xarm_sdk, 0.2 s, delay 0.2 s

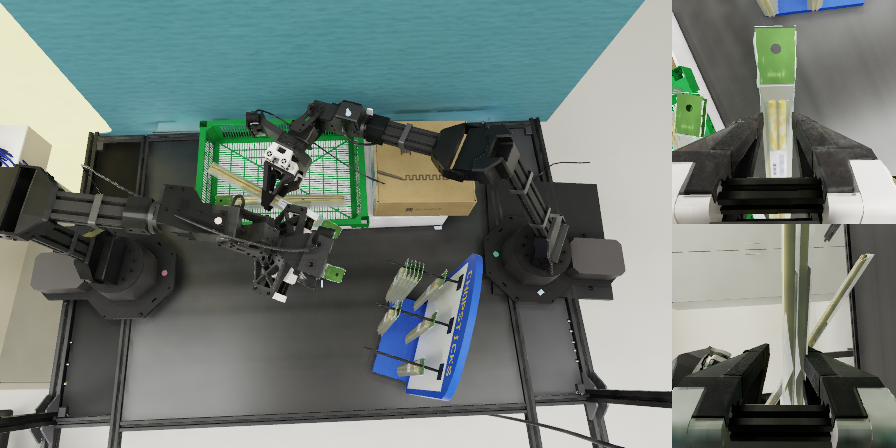R 74 118 231, -85 52 -13, 10 -7 -99, 20. L -59 36 260, -10 -49 -87, -91 39 -12, 21. Camera -251 1 1032, 33 -1 -95, -4 -100 0
right.set_servo_cartesian([74.3, 118.3, 231.2, -97.3, 0.6, 58.6])
right.set_gripper_position(305)
left.set_servo_cartesian([-59.1, 35.8, 260.5, -172.4, -28.9, -116.6])
left.set_gripper_position(316)

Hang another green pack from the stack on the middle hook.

right.set_servo_cartesian([74.3, 118.3, 231.6, -97.3, 0.6, 58.6])
right.set_gripper_position(149)
left.set_servo_cartesian([-94.7, 19.2, 266.0, -169.9, -48.0, -116.0])
left.set_gripper_position(0)
